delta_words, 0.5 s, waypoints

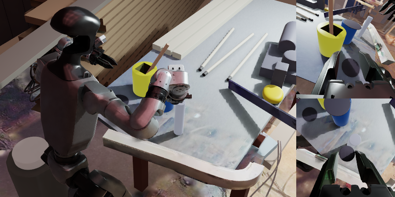R 85 760 880, -1 84 54, 100 1 0, 32. L -145 820 1162, 87 30 -39, -31 -29 -91, 38. Camera 957, 0 65 76, 100 0 0

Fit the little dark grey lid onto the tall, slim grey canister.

R right 7 up 4 near 3 tipaway 1 cw 2 tipright 1 close 4 L right 0 close 1
